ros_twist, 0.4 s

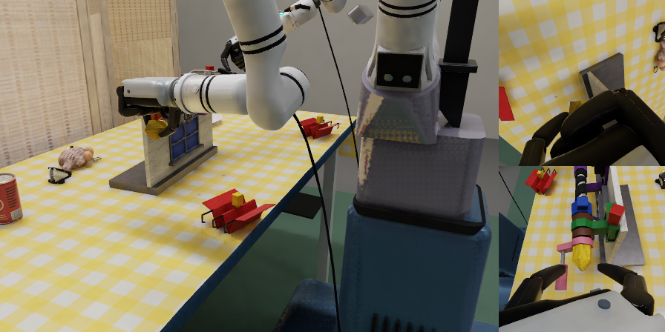R 435 -189 223, -7 71 -70, 100 2 -9, 38, tips -7 70 134, -6 130 141, -14 89 85, -32 88 81, -51 93 79. L 407 239 171, 30 -39 -87, 89 -21 41, 25, tips 14 72 133, 16 120 140, 20 86 84, 37 87 77, 55 94 72. Camera -49 878 391, 36 -86 -35, -92 -39 0

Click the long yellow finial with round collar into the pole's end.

right_twist: {linear: {x: 0.000, y: 0.000, z: 0.000}, angular: {x: 0.00, y: 0.00, z: 0.00}}
right_gripper: {position: 0.043}
right_thumb: {thumb_x: 0.000, thumb_y: 0.000, thumb_z: 0.000}
right_index: {index_x: 0.000, index_y: 0.000, index_z: 0.000}
right_middle: {middle_x: 0.000, middle_y: 0.000, middle_z: 0.000}
right_ring: {ring_x: 0.000, ring_y: 0.000, ring_z: 0.000}
right_little: {little_x: 0.000, little_y: 0.000, little_z: 0.000}
left_twist: {linear: {x: 0.018, y: -0.027, z: 0.046}, angular: {x: -0.28, y: -0.02, z: 0.26}}
left_gripper: {position: 0.000}
left_thumb: {thumb_x: 0.000, thumb_y: 0.000, thumb_z: 0.000}
left_index: {index_x: 0.000, index_y: 0.000, index_z: 0.000}
left_middle: {middle_x: 0.000, middle_y: 0.000, middle_z: 0.000}
left_ring: {ring_x: 0.000, ring_y: 0.000, ring_z: 0.000}
left_little: {little_x: 0.000, little_y: 0.000, little_z: 0.000}
